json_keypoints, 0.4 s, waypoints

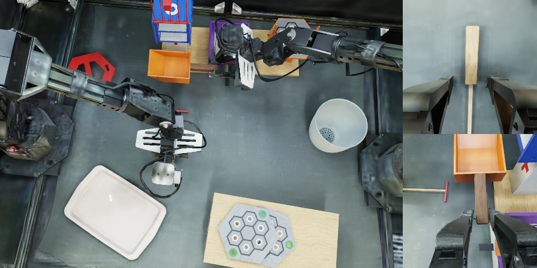R 193 26 109, -5 76 -64, 100 7 0, 15. L -12 107 13, -17 -1 -99, -4 100 0, 39. Camera -225 24 916, 29 2 -96, 10 -99 1
{"right": {"points": [199.4, -65.7, 186.8, 175.8, 24.7, 109.4, 210.8, 27.1, 109.5]}, "left": {"points": [8.1, 108.2, 131.5, -13.3, 136.6, 13.2, -11.1, 77.8, 13.3]}}

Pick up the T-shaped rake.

{"right": {"points": [199.4, -65.7, 186.8, 183.4, 25.2, 109.4, 203.3, 26.6, 109.5]}, "left": {"points": [-12.3, 107.9, 144.4, -22.5, 138.0, 24.9, -20.0, 78.3, 24.6]}}
